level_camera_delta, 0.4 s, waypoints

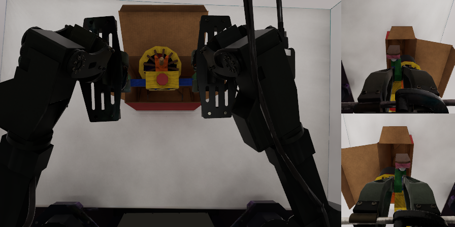R 62 456 101, -12 99 10, 1 10 -99, 12. L -80 455 98, 13 99 10, -2 -10 99, 12. Camera 854, 1 100 7, 100 -1 0

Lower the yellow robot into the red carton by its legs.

R507549503492502498488 L503543502496501499488
